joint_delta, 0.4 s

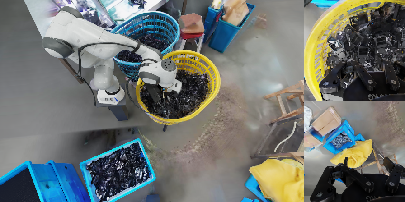R joints -3 -62 -8 -160 -2 125 -7, 320 -617 974, 45 -11 -88, 28 96 2, 88. L joints -3 -26 -22 -149 -12 125 -37, 292 195 822, 0 0 -100, -9 100 0, 49. Camera 71 -149 1688, 15 37 -92, 93 -38 0

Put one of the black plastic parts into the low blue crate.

L500514495492500522497501
